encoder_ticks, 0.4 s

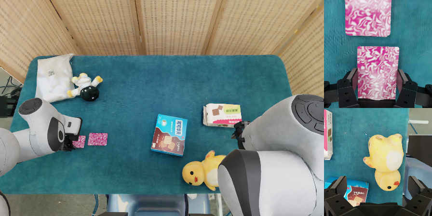R joints 1 -41 1 -153 -1 112 45, 327 -247 301, -2 -3 -100, -100 -3 2, 85. L joints 9 16 8 -144 -1 153 63, 411 384 20, -12 -1 -99, -99 -1 12, 53. Camera 240 -20 876, 37 1 -93, 2 -100 0
2056,1587,2058,305,2038,3318,2556,85,2147,2235,2142,411,2032,3791,2761,53

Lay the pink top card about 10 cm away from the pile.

2056,1587,2058,305,2038,3318,2556,85,2146,2236,2140,415,2026,3812,2763,54
